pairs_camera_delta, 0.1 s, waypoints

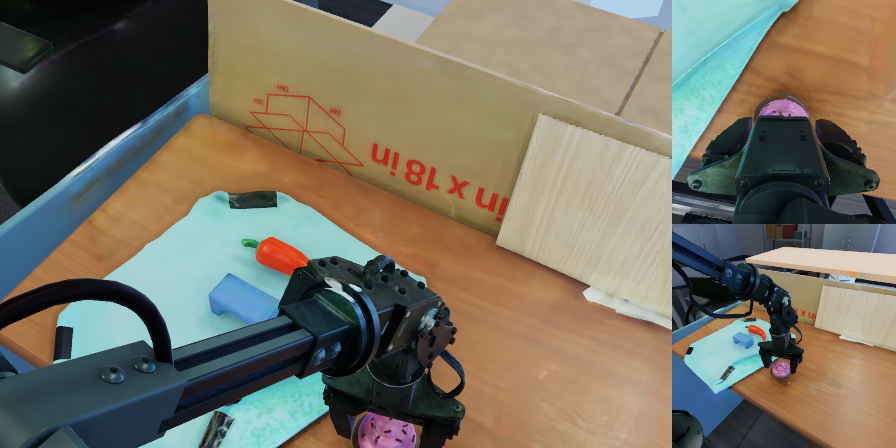R 39 151 553, 0 64 77, 96 22 -18, 50. Camera 569, 0 -64 -76

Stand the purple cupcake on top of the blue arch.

position x=-1 y=+4 z=+5 rotation rx=-0.4 ry=-0.3 rz=+0.4 grip=-20
